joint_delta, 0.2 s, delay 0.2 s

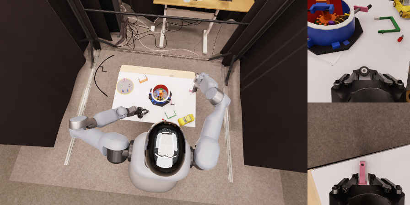R joints 22 72 -122 40 -111 11 41, 611 -293 33, 8 3 -100, -96 25 -7, 22. L joints 28 -31 54 -90 -39 1 14, 363 126 11, 29 -64 -71, -91 -42 0, 25. Camera -1 42 1400, 31 2 -95, 10 -99 1

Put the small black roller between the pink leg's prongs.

R474510504464504492506499 L500500500500500500500489
